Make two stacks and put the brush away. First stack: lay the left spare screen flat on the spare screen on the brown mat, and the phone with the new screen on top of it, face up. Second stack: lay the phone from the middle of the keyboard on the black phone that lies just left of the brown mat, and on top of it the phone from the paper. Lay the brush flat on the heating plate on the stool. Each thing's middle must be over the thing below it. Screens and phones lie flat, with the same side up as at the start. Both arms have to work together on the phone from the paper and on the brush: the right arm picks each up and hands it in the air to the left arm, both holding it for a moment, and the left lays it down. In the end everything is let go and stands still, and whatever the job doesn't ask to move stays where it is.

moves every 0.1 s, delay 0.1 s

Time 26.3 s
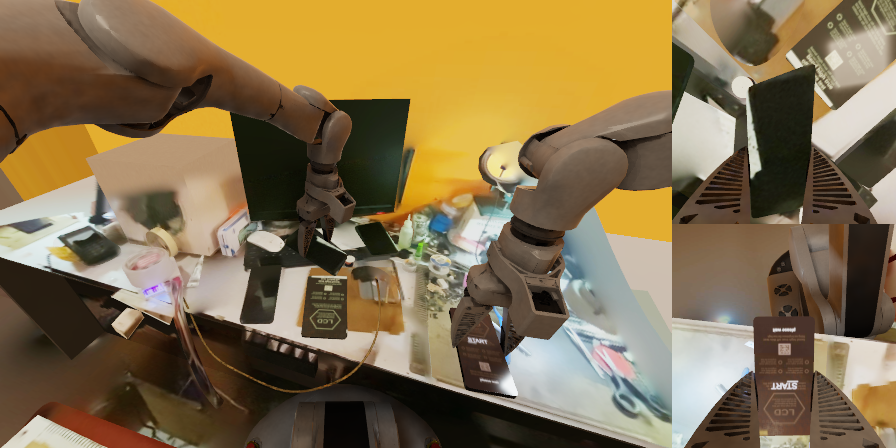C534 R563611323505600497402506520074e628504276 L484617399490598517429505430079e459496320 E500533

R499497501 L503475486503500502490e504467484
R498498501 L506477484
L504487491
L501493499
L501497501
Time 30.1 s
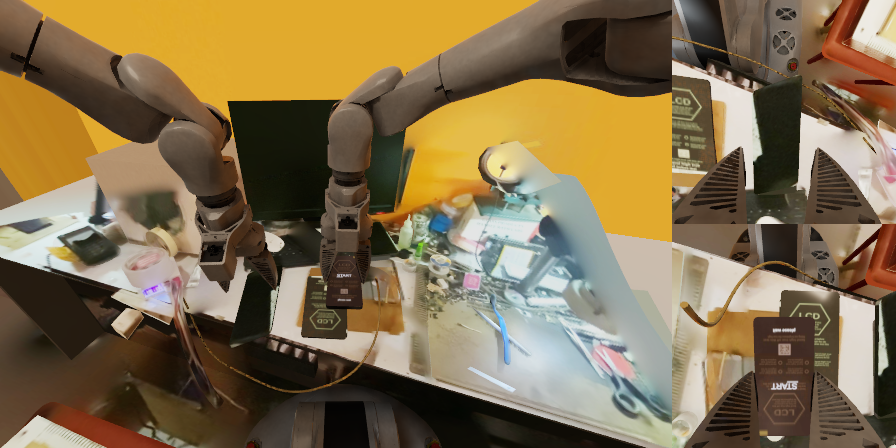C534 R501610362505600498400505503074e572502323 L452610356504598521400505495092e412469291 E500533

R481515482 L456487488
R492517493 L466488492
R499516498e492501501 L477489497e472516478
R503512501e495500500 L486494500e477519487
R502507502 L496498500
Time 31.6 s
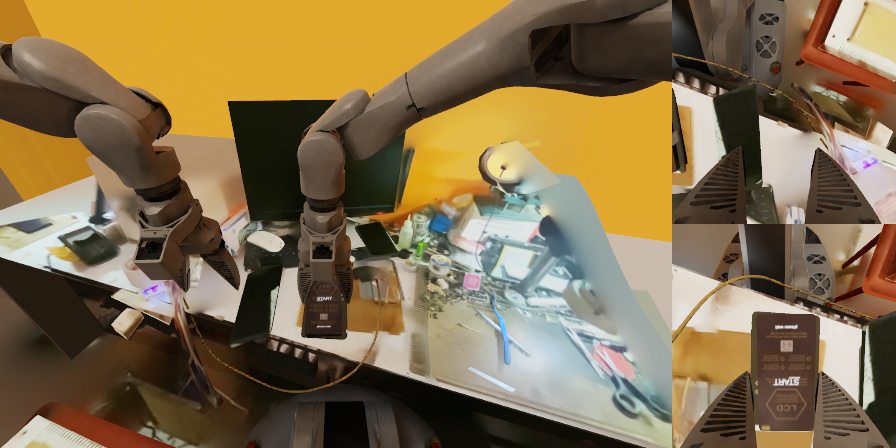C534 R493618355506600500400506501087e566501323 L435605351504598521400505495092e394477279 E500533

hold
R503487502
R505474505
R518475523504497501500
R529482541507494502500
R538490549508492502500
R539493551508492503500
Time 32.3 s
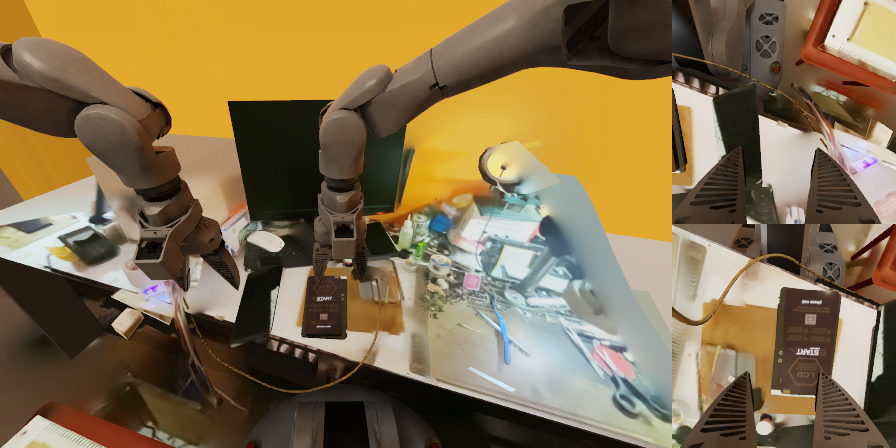C534 R503611366506600507400506495087e572498322 L435605351504598521400505495092e394477279 E500533

R540494550508493503500
R541495549508493502500
R541497548508493502500e524517498
R540497548507493502500e522521498
R530504538505495502500
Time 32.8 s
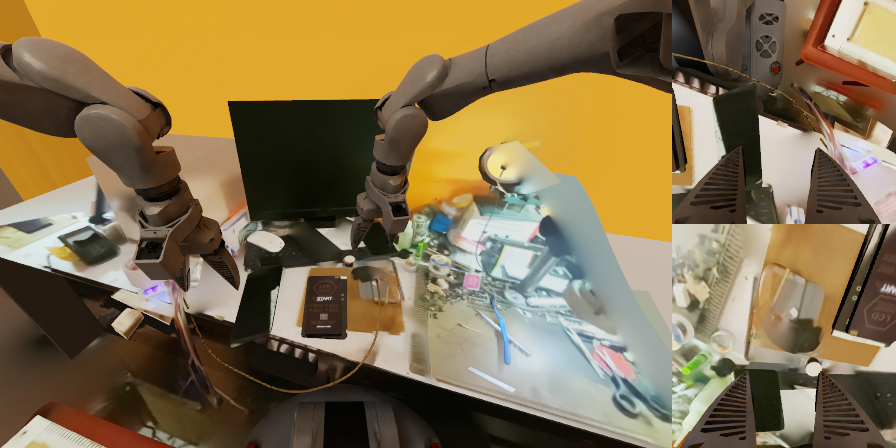C534 R524608394501597524402506480087e584502320 L435605351504598521400505495092e394477279 E500533

R522511529503497502500
R509516517
R502518510
R497512503
R497504500
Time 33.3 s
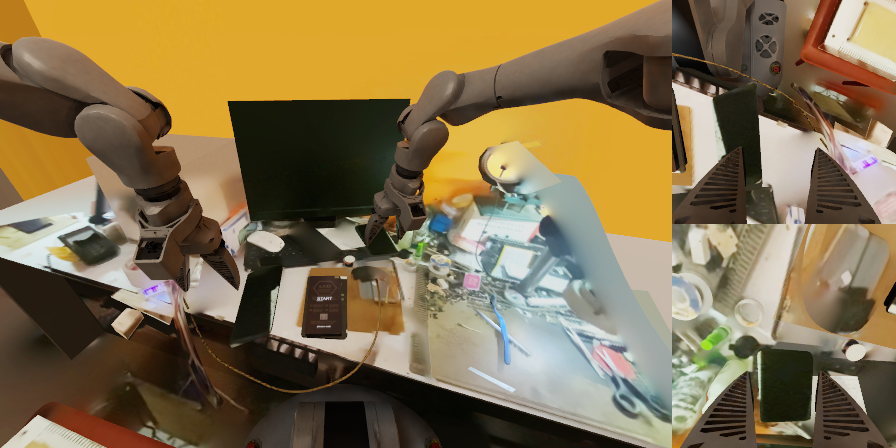C534 R532614405498596529403505477087e586510321 L435605351504598521400505495092e394477279 E500533

R498499500
R498499500
R498499500
R498499500
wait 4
R499503501
R499506502
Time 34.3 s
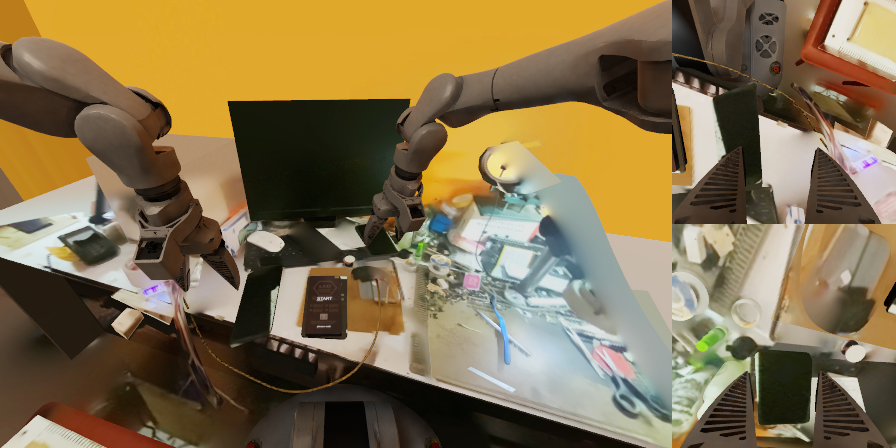C534 R531614405498596528403505477087e586511321 L435605351504598521400505495092e394477279 E500533

R498508502 Le492510498
R498508503 Le490513498
R498507503 L501503497
R499506503
R499503502501500500492
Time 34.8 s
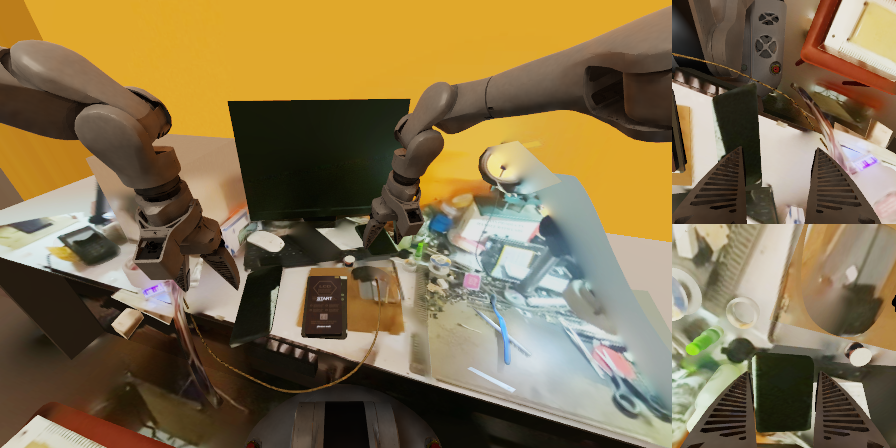C534 R531618406498596528403505476087e584513322 L435605351504598521400505495092e392480278 E500533

R500501502501500500492 Le495507498
R500500501501500500484 Le495506499
R500500501501500500484 L500501498
R500500500500500500484
R500500500500500500492
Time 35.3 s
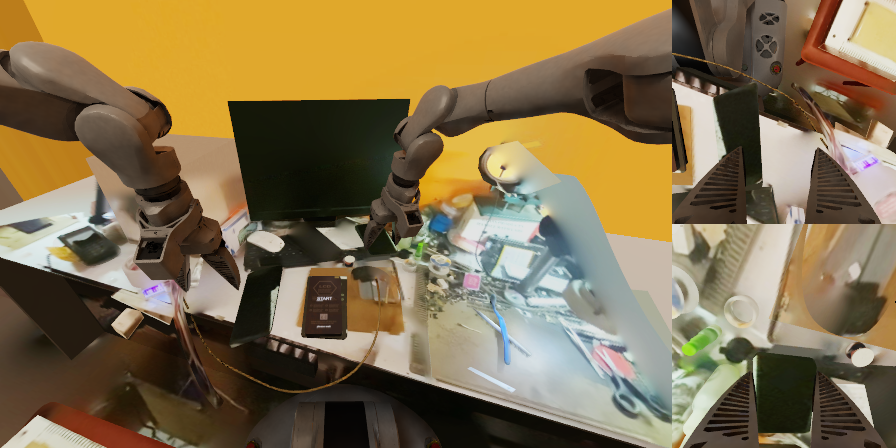C534 R531619407498596529403505476079e585513322 L435605351504598521400505495092e391481278 E500533

R500500501500500500492
R499489495500500500492
R498477489
R495470484500497500490
R491469483501493500490
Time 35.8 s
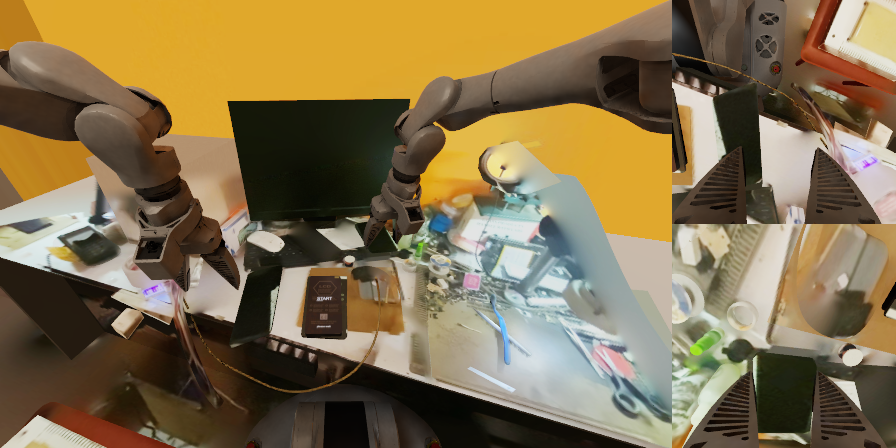C534 R530614403498596528403505475079e586510321 L435605351504598521400505495092e391481278 E500533

R483479478500482500490 L508498502500508499513
R478488477500472499490 L515495504501515499513
R474494472499468500490 L523493506501523498507e504500509
R473496471499468500490e501503500 L530491508502529498500e506500513
R474497470498469500490e500503501 L532495505501531498500
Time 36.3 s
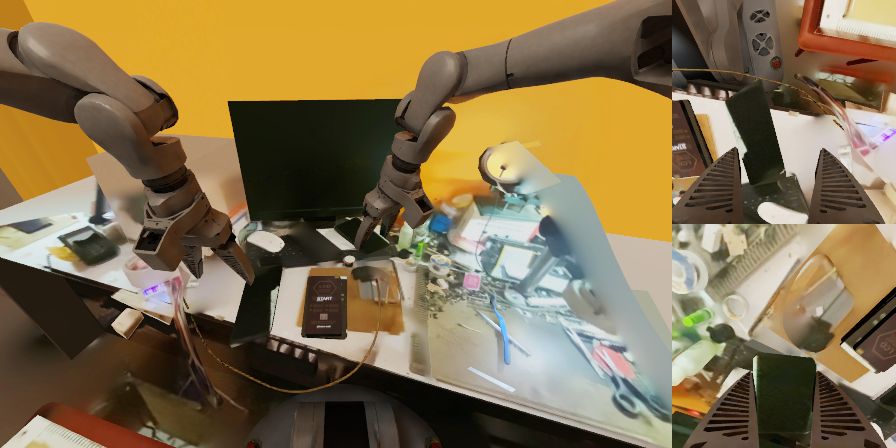C534 R520606393487595527422506438079e588505319 L444601355512597522403507522104e392480281 E500533

R475500468498469499490 L533494504500532499500
R474499469498468499490 L532495503500532499500
R470495472499467500490 L532496503500531499500
R470495473500467500490 L532496502500531498500
R472496472500468500490 L533495502500532498500
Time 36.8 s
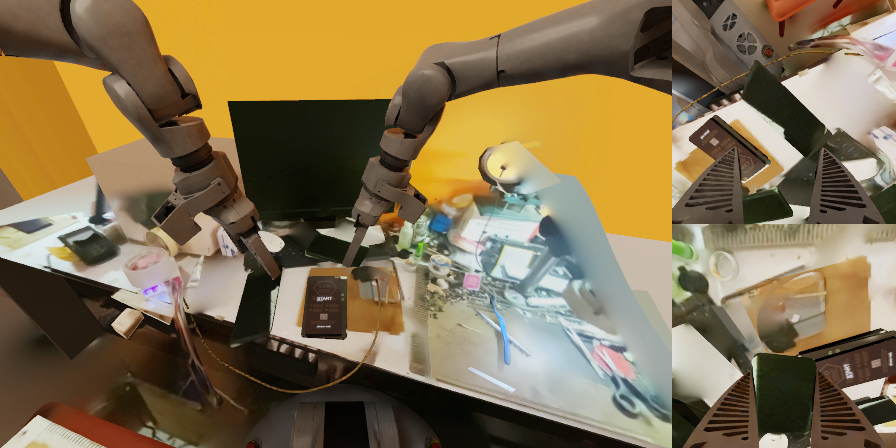C534 R507605379476596514469506405079e586503320 L461595360525595516432506573104e397481288 E500533

R472495473499469500490 L534496501499531498500
R474496474499469500490 L536494502500531498500e519492516
R480497482500477500490 L530494503501524498500e517491511
R486498488500484500490 L521492504501517498500
R494499496500492500490 L511495503500508499500
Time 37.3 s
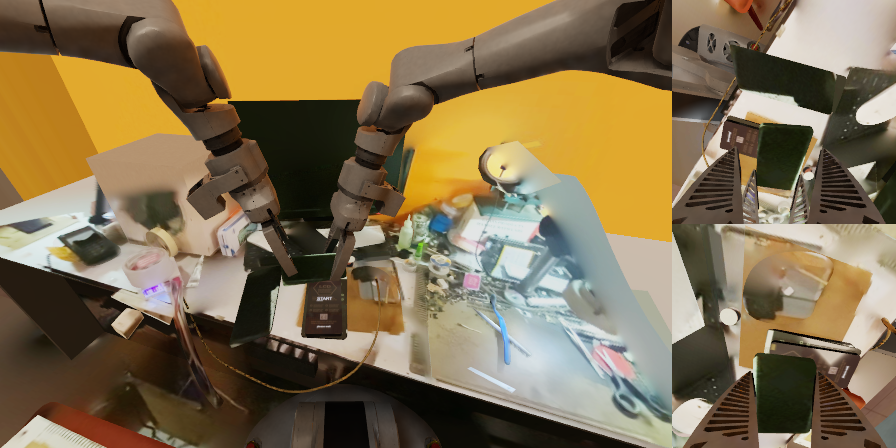C534 R495603366473596500518505402079e581501321 L476593361532595503474506596104e403480295 E500533

L505498501
hold
hold
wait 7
L501511501500502499500
L503522502500504497500
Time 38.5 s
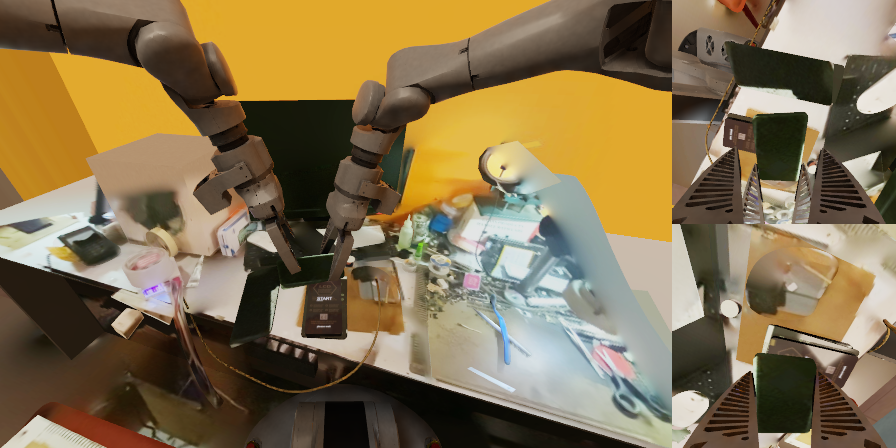C534 R494603366473596499522505403079e580501321 L478592362533594501479506598104e404480296 E500533

L503526502500503498500
L505525501
L504520502
L503515500
L503510500
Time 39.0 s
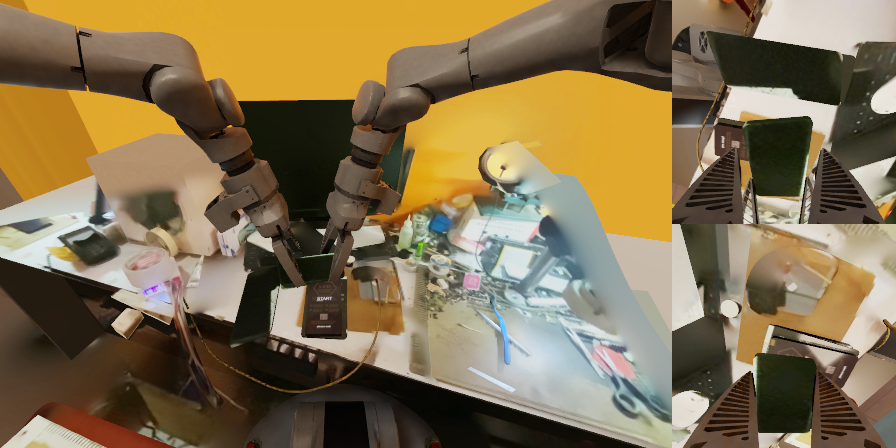C534 R494603366473596499522505403079e580501321 L480603363535594500482506598104e404485300 E500533

L503509500
L502505500499501500492
L501502500499501500492
L500501501500500500484
L498502501501500500484
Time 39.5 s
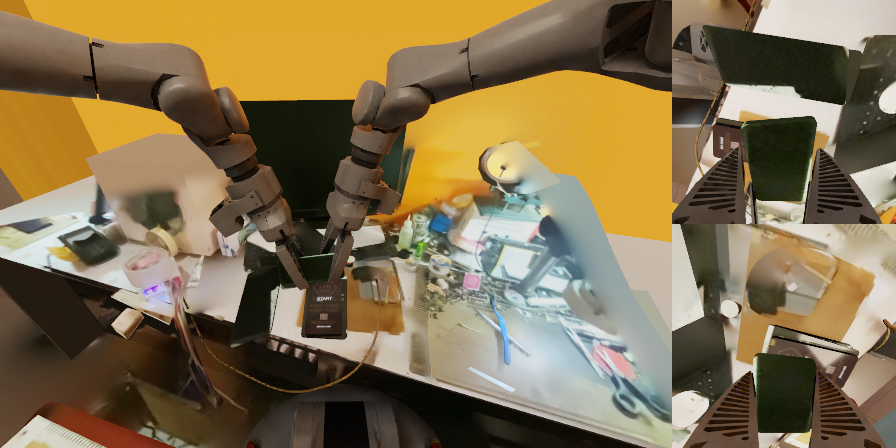C534 R494603366473596499522505403079e580501321 L481605362536593499483508598091e405486301 E500533

L498502501501500500484
L499501500500500501484
L499501500500500501492
L499501500500500500492
L499501500500500500492
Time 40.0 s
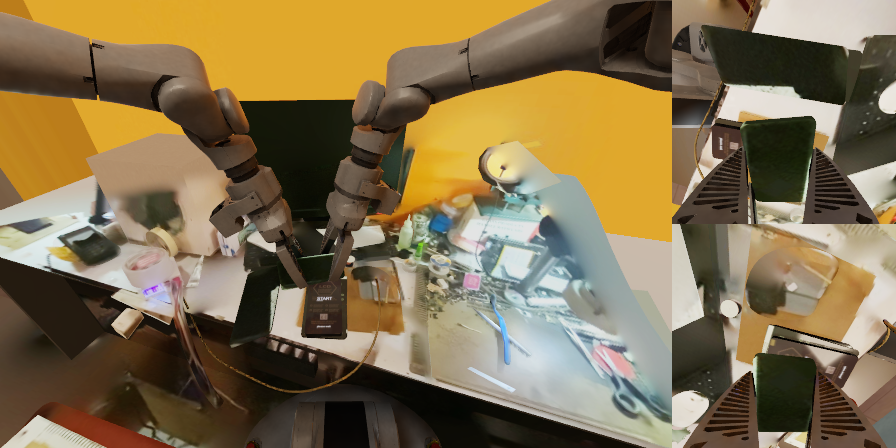C534 R494603366473596499522505403079e580501321 L481605362536593499483507598086e405486301 E500533

hold
hold
hold
R500500500500501500519
R500500500500501500519
R500499500500500500513
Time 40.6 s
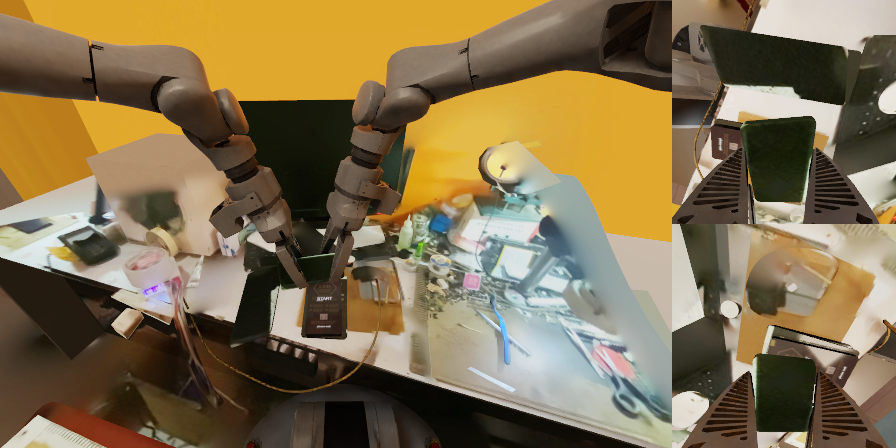C534 R495603366473596499522505403089e580501321 L481605363536593500483507598086e405486301 E500533

R499499499
hold
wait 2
R504487500
R508474501500501500500
R522476501500511498492
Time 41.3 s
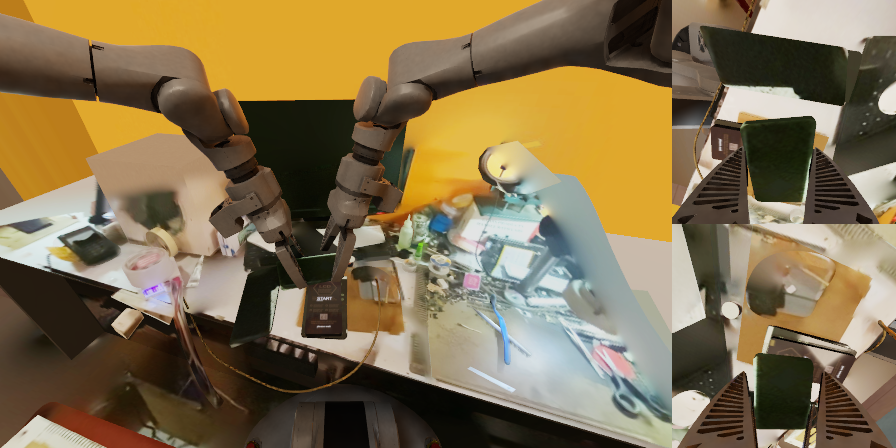C534 R496600366473596498522505403095e581500320 L481605363536593500483507598086e405486301 E500533

R535484500499520496492
R545495501498527494484 L495500499500492500490
R548502501498530494484e517487488 L490502497500484500490
R550506498498531493484e516491489 L485503495500476501490
R550504499498531493484 L481504494500470501490
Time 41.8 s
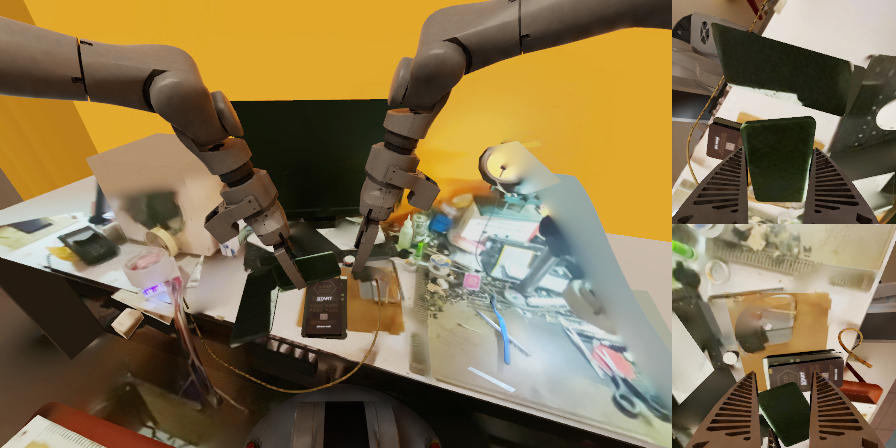C534 R513596365480598504481500402070e589493315 L479606362535593506467507594085e402487299 E500533

R549505494497531493484 L478506492499469501490
R547505491498530493484 L478506493499468501490
R545506486498530492484 L478505494500467501490
R545507483497530492484e510480484 L480501498502466500490
R543506481498530493489e508472479 L481500499502467500490
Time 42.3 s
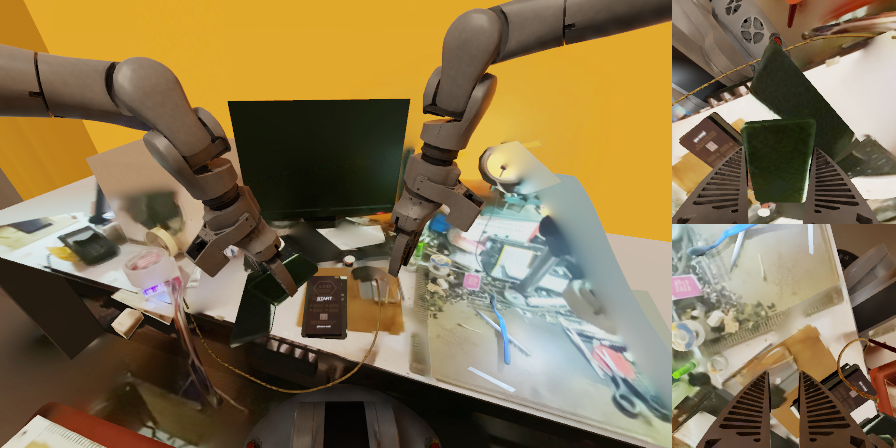C534 R535600359495600504432500427035e596491310 L467610358525595521421507561085e395490294 E500533

R537502483500529493500 L482500499501467500490
R535502481500529493500 L483500499501467500490
R536503480500529493500 L482501498501467500490
R536504479499529493500 L486508497501474500490e495509499
R536504478499529493500 L489515497501480500490
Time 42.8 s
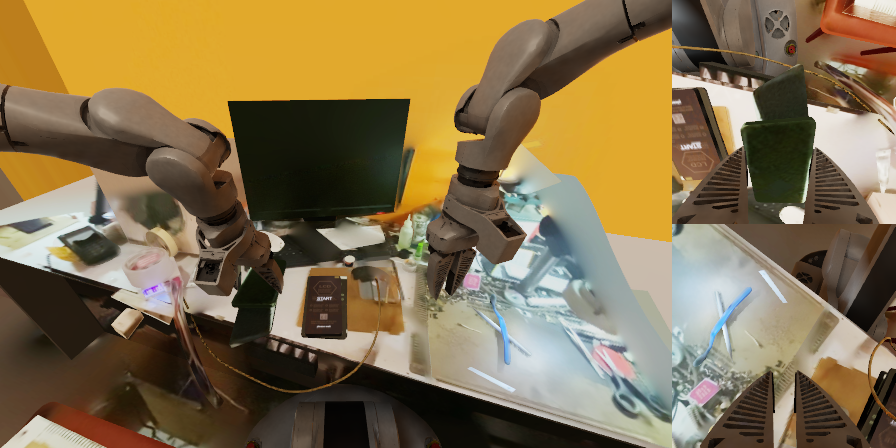C534 R554604346508600498404507474028e601479299 L457612357507594532400505508085e392492290 E500533

R537505478499529493500e517496480 L495519496500489499490
R537506477499530493500e522503481 L499518497499496499490
R535507475498530494500 L501512500e506497507
R534506475498529494500 L500508502e507494506
R528510481499523495500e522514485 L500499507502500500515
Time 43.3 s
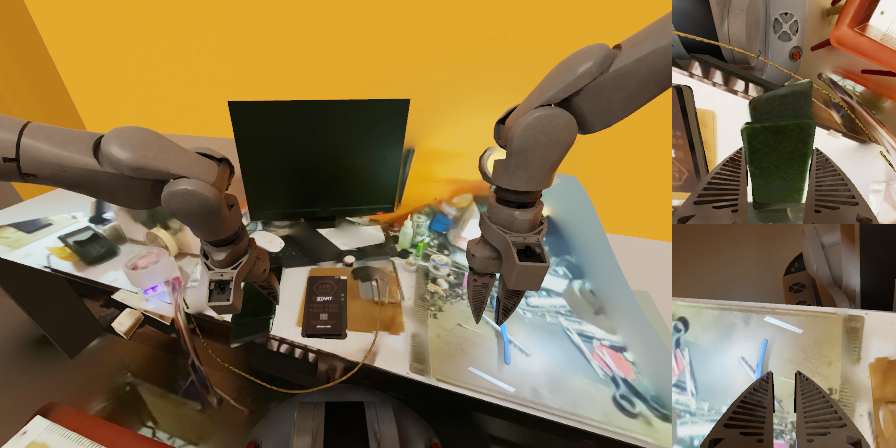C534 R573608333516598487405519527028e608476290 L455620355504595531400506495086e392495292 E500533

R522514486499517496500e526524489 L500498505502499500515
R511519490499509499500 L500498503501499500511
R506522493499504500500 L500499502e505493502
R503514496e514522498 L500486497e502487494
R502506497e515523495 L501469495
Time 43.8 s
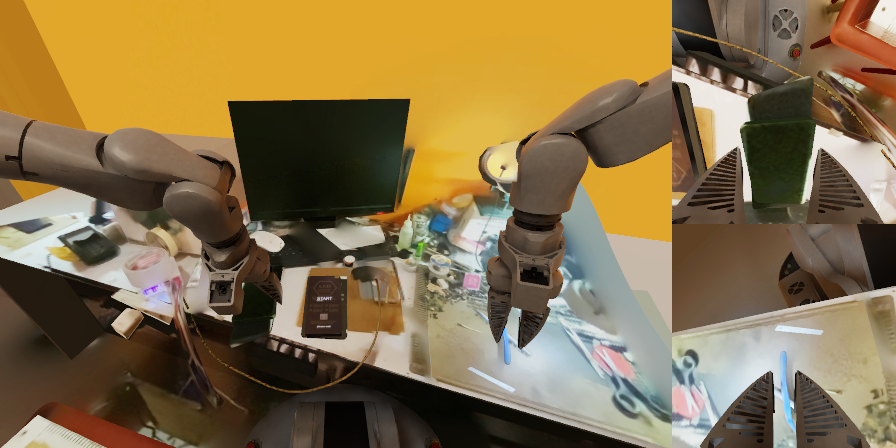C534 R581615328517597483414523545028e615483286 L455620355503595532400505495098e393493292 E500533

R499502498 L501468491
L501472492
L501484495
Re505508498 L501494498e502492497
Re505507498 L500499498e503493500
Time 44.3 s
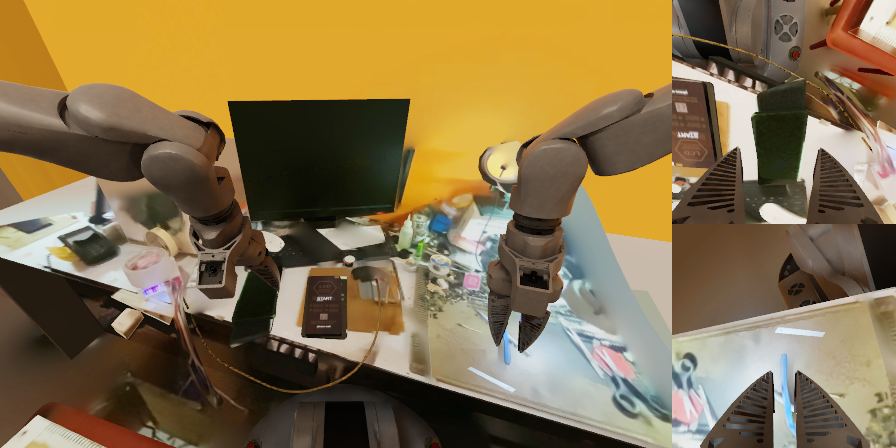C534 R581615327517597482414523546028e619488285 L455608353503594533400505494098e391488286 E500533

L501499499
hold
L501501498
hold
hold
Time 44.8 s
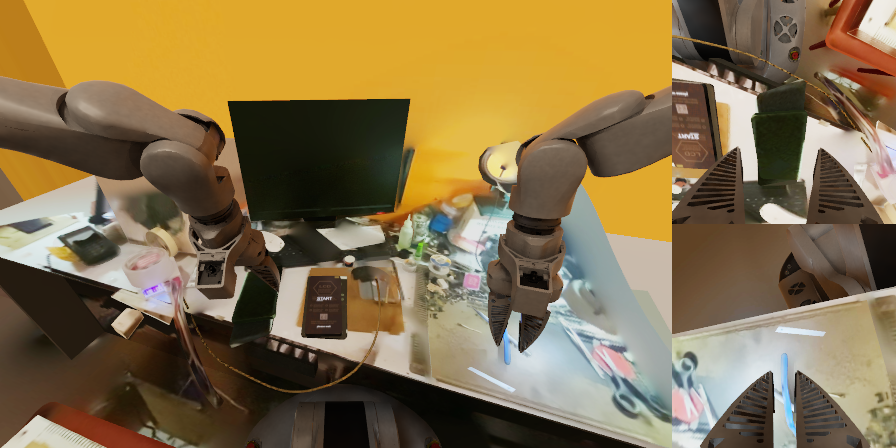C534 R581616327517597482414523546028e620489285 L455608353503594533400505494098e392487286 E500533

hold
hold
hold
R501504500
R501507499
R500509499
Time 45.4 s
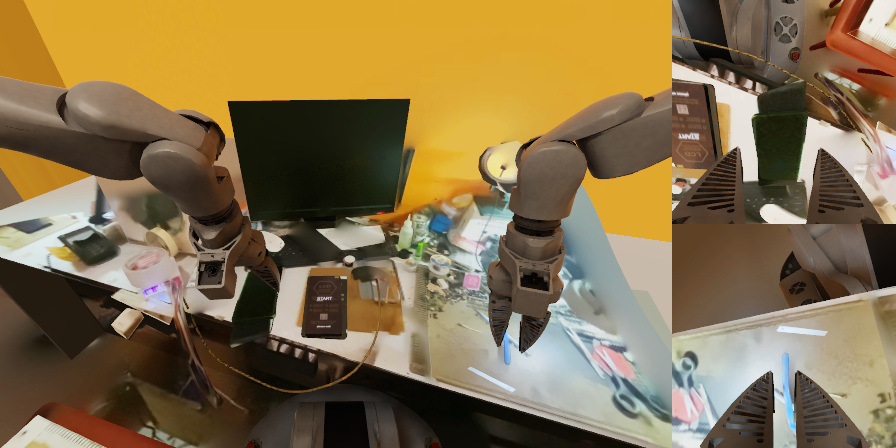C534 R581616327517597482414524546028e620490285 L455608353503594533400505494098e392487286 E500533

R500509499e507514499 Le506489500
R500509499e508516498 Le508487500
R499509497 L499495505
R500508497
R500507499
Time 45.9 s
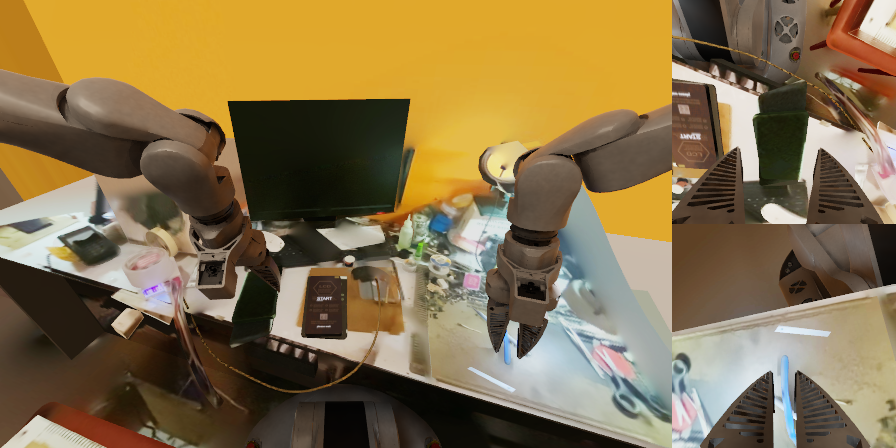C534 R582621327517597482414524546028e622495285 L455608353504594533400506494098e394484286 E500533

R499504499500500500495 L499501499e506491501
R499502500500500500495e503506498 Le506491501
R499501500500500501490e504506497 L500498503
R500501499500500501490
R500500499500500500491
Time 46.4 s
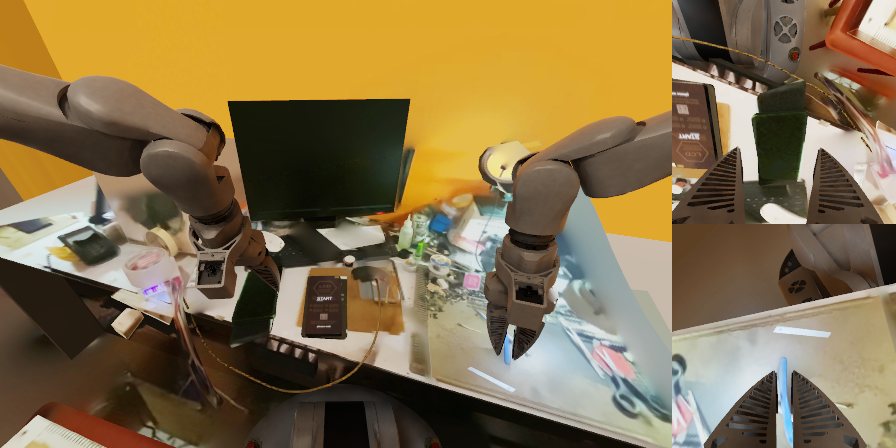C534 R581622327517597483414523545016e622497285 L455608353503594533400505495098e395482286 E500533

R500500499500500500493
R500500500500500500494
R500500500500500500495
R500500500500500500495
R499500500500500500495
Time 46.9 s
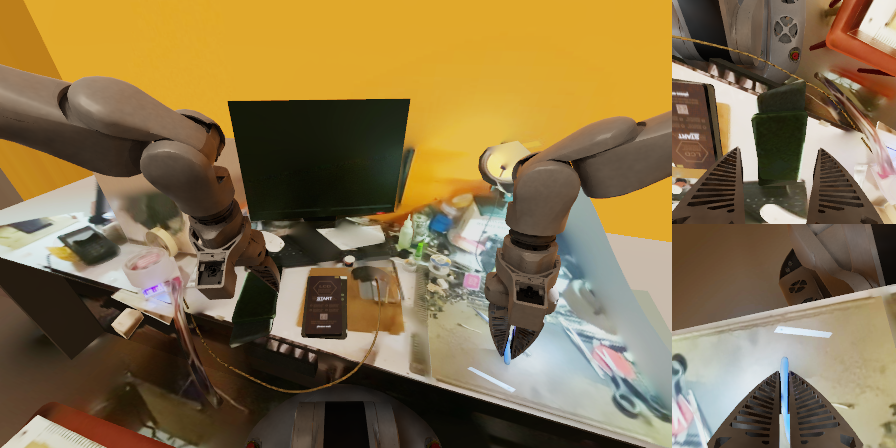C534 R582622327517597483414523545009e622496285 L455608353503594533400505494098e395482286 E500533

R499488503500500500505
R498476505
R493469513501495500500
R487469519502490501500
R477477525503481502500 Le506491500
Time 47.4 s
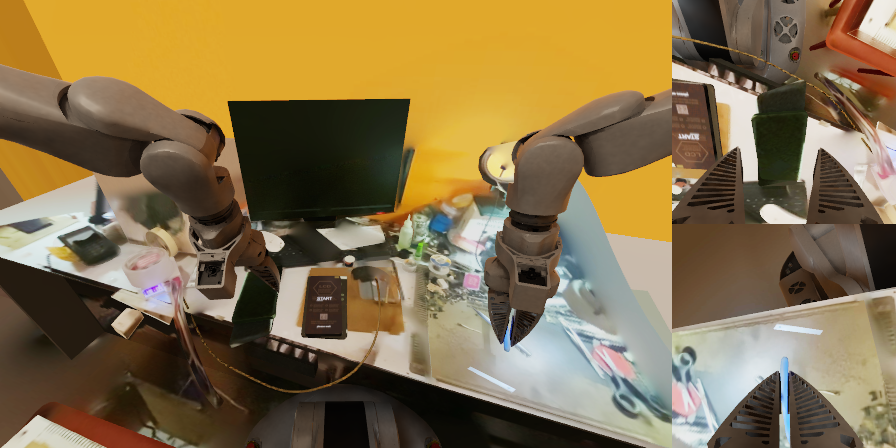C534 R579613330517597484412522542009e621493286 L455608353503594533400505494098e395482286 E500533

R468485530503473502500 Le507490500
R464491531503469502500 L500497503
R463493531503468501500
R463493531502467501500e472497530
R462493531502467502500e473502529
